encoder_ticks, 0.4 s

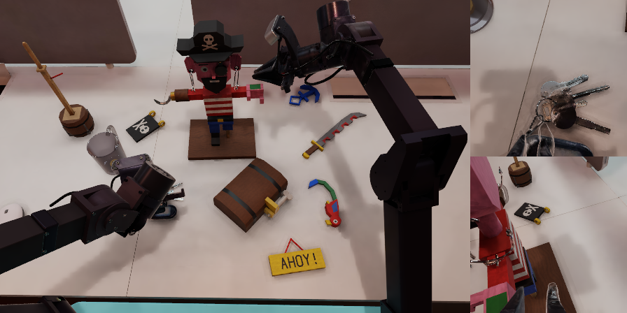R joints 11 133 136 -55 -55 -40, 512 -55 210, 15 87 -46, 96 -24 -14, 15. L joints -38 75 41 -29 -29 -45, 272 192 61, 56 14 -81, 25 -97 0, 10. Camera -21 -14 690, 54 2 -84, 2 -100 -1
2178,3561,3594,1422,1423,1590,15,1616,2906,2513,1719,1715,1532,10

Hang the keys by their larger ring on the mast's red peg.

2164,3543,3555,1436,1411,1567,15,1616,2906,2513,1719,1715,1532,9
